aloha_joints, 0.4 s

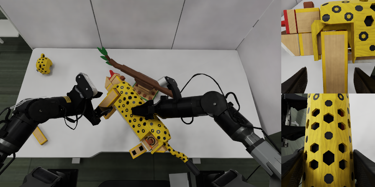R joints 30 76 -58 60 53 -14, 209 -11 305, 9 86 -50, 34 -50 -80, 62. L joints -22 62 -53 -33 48 47, 242 118 284, 40 -60 -69, -82 -57 3, 60. Camera 4 -2 856, 43 -1 -90, 2 -100 2
[-0.386, 1.086, -0.924, -0.568, 0.834, 0.826, 0.61, 0.532, 1.332, -1.008, 1.050, 0.917, -0.251, 0.63]

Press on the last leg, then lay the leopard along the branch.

[-0.312, 1.046, -0.959, -0.564, 0.952, 0.833, 0.62, 0.538, 1.325, -1.006, 1.048, 0.891, -0.244, 0.21]
